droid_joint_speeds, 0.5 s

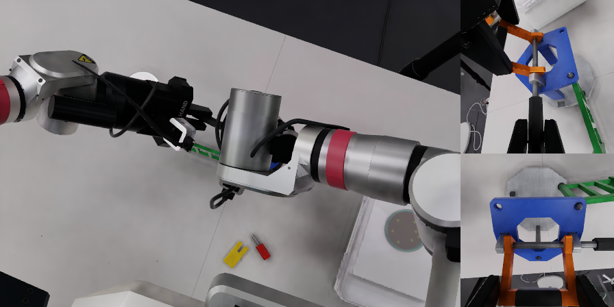R joints -98 -21 98 -84 119 -66 16, 358 29 160, 27 -4 -96, 14 99 0, 74. L joints -55 60 -84 -75 4 -30 83, 349 140 121, 23 -80 -55, -86 10 -50, 15. Camera 165 19 1067, 15 5 -99, 33 -94 0

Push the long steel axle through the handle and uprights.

[0.00, 0.00, 0.00, 0.00, 0.00, 0.00, 0.00, 0.61, -0.01, -0.02, 0.00, -0.03, 0.00, 0.05, 0.00, 1.00]
